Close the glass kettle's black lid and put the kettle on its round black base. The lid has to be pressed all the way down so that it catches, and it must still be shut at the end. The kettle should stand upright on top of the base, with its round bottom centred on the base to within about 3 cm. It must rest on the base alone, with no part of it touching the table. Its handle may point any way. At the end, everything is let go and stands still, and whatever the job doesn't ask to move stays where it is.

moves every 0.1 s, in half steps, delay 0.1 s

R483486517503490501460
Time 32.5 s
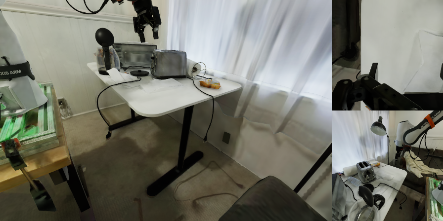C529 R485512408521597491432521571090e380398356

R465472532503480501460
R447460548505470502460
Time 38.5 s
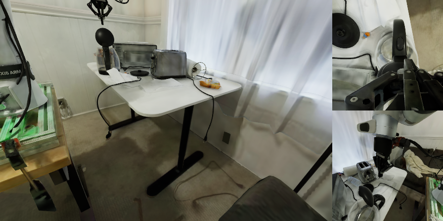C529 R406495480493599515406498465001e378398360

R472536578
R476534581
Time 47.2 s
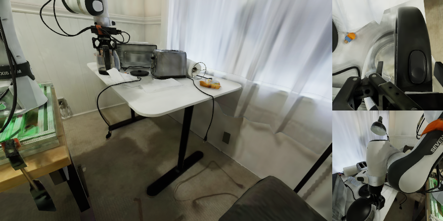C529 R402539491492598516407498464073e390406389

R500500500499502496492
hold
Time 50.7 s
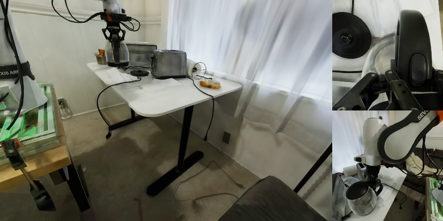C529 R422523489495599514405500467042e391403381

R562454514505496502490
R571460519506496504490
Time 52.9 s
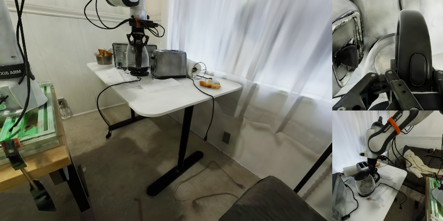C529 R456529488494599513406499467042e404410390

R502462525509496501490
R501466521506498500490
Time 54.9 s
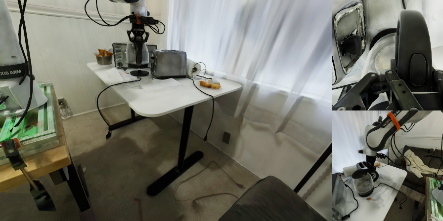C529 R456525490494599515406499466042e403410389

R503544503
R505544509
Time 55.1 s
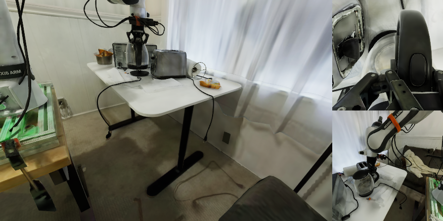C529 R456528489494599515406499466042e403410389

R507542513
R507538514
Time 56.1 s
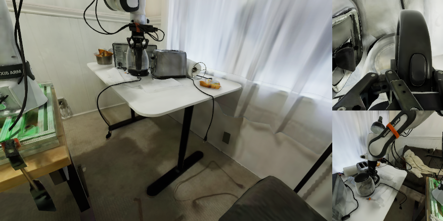C529 R456534489494599515406499467042e405412392

R505514513
R505514513
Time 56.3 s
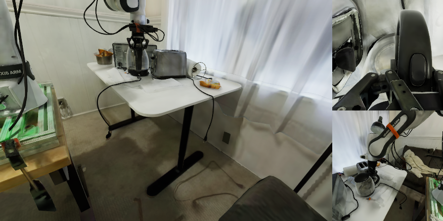C529 R456534489494599515406500466042e405412392

R502514512
R501514510
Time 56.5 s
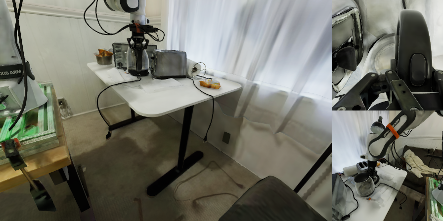C529 R456534490494599516406500466042e405412392

R501514510
R501514508
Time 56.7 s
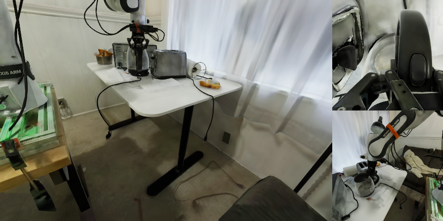C529 R456534490494599516406500466042e405412392

R499514504
R501512502
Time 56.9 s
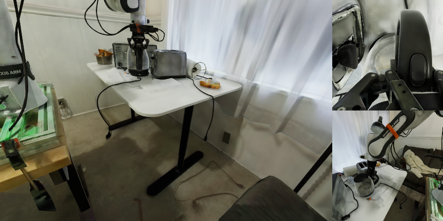C529 R456534491494599516406500466042e406412392

R499512498
R499512498
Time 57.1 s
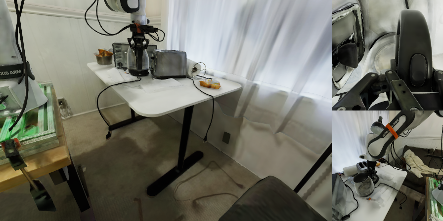C529 R456534491494598516406500466042e406412392

R499512498501500502534
R499512496501500502534
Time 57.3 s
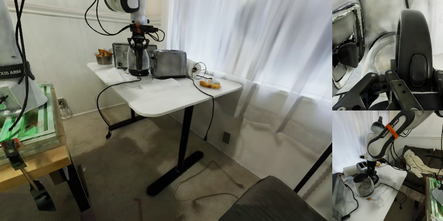C529 R456534491494598516406500466042e406413393

R499512496501500502534
R496512489496498501525
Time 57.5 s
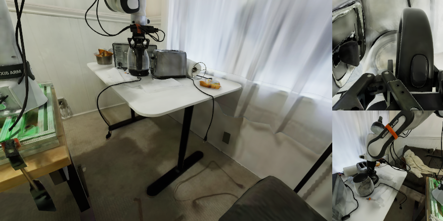C529 R457535492494598518406501466058e406413393

R498506488496498501517
R500498487496500501508
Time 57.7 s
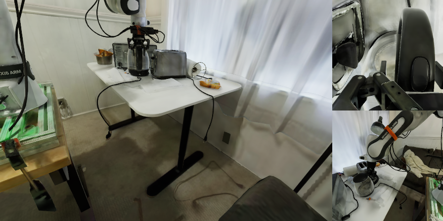C529 R456537492494598517406500466075e407413393

R500496489
R499494490
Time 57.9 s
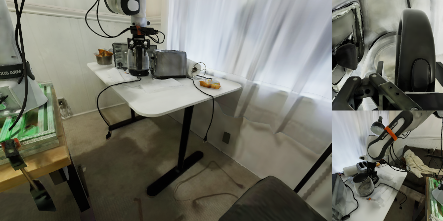C529 R457537492494598517406500466075e407413393

R497494492
R495494493
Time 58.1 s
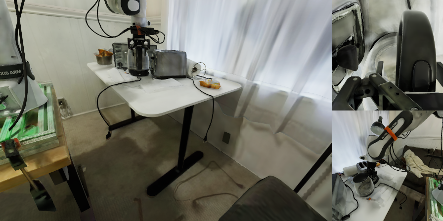C529 R457537491494598517406500466075e407413393

R496494495
R498496494
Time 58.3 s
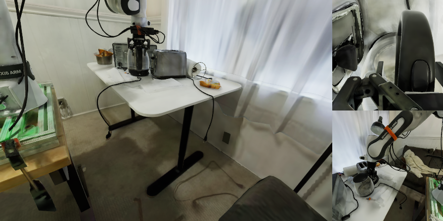C529 R456537491493598517406499466075e407413393

R500496494
R500468489
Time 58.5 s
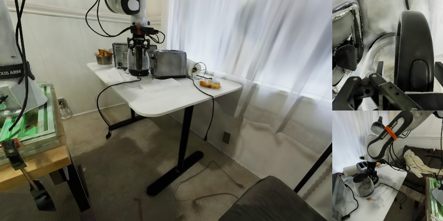C529 R456536491493598516406499465075e407413393

R503442484
R506404476
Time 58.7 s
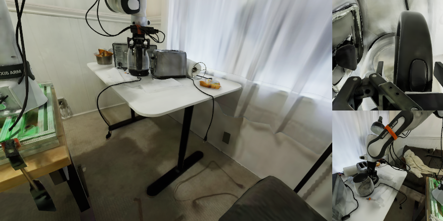C529 R456534491493598516406499465075e406412392

R508376469
R510362462
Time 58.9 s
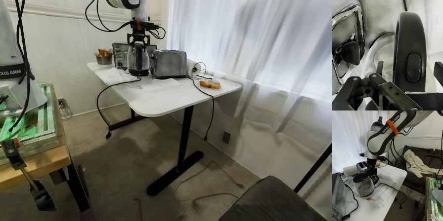C529 R457526489493599516406499465075e404410388

R510360456
R507406466
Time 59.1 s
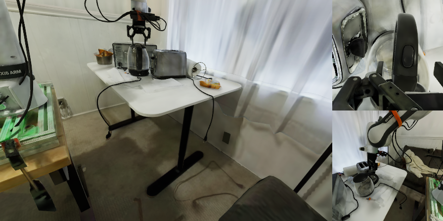C529 R458515486493599516406499466075e401406384

R503450480
R499490492
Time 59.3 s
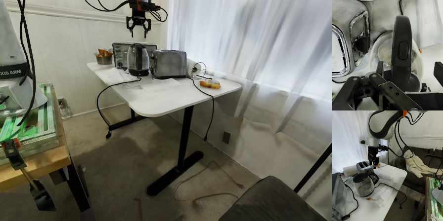C529 R459507484494599516406500466075e398404380

R497512499
R498518501
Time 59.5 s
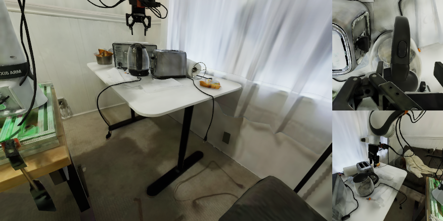C529 R459507483494599516406499466075e398404380

R498516501
R501512504
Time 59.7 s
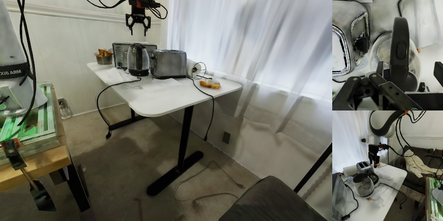C529 R458507483493599515406499466075e398404380

R502508506
R503504508
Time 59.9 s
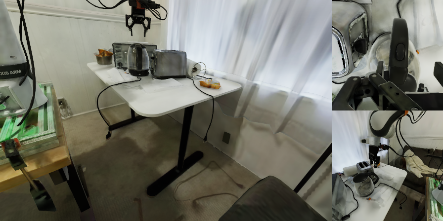C529 R458508483493599515406498466075e398404380

R505502507
R503500508
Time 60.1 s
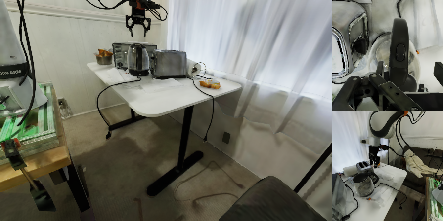C529 R459509483493599515406499466075e398404380

R501498504
R499498503
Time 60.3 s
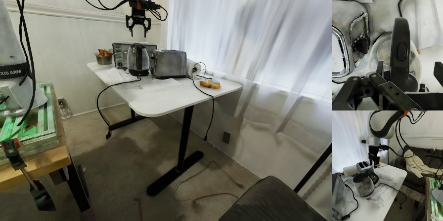C529 R459509483494599516406499466075e398404380

R499498503
hold
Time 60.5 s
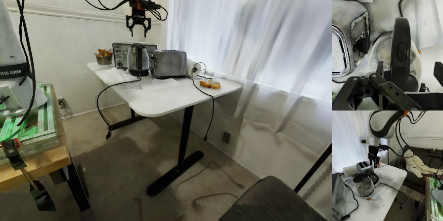C529 R459509483494599516406500466075e398404380

hold
hold
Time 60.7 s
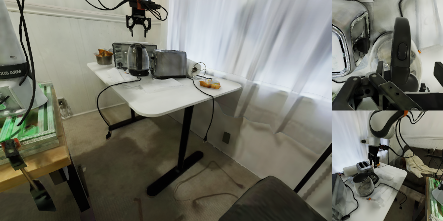C529 R459509483494599516406500466075e398404380

hold
hold
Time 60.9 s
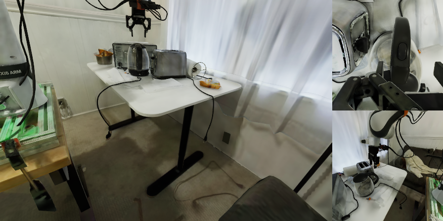C529 R459509484494599516406500466075e398404380

hold
hold
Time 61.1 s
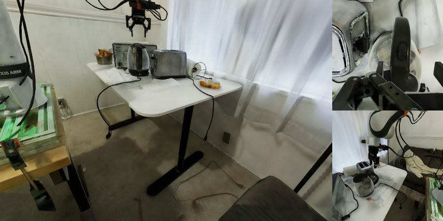C529 R459509484494599516406500466075e398404380

hold
hold
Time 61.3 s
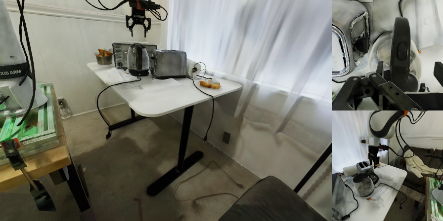C529 R459509484494599516406500466075e398404380

hold
hold
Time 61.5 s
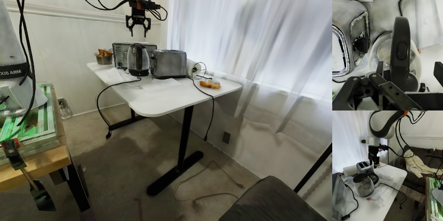C529 R459509484494599516406499466075e398404380

done
